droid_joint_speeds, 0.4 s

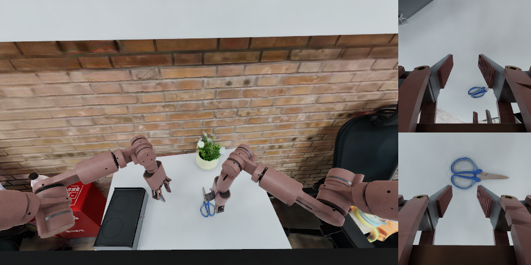R joints -55 101 56 -62 15 82 -55, 395 -70 77, 11 8 -99, 96 23 13, 42. L joints -120 -98 135 -69 -28 83 -124, 433 153 85, -8 -15 -99, 91 -41 -1, 42. Torso joints 243. Base. Camera 58 1 839, 72 0 -69, -1 -100 0

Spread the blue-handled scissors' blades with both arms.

[-0.19, 0.15, 0.25, -0.06, -0.36, -0.07, 0.97, 0.47, 0.00, 0.00, 0.00, 0.00, 0.00, 0.00, 0.00, 0.48, 0.000, 0.000, 0.000, 0.000]
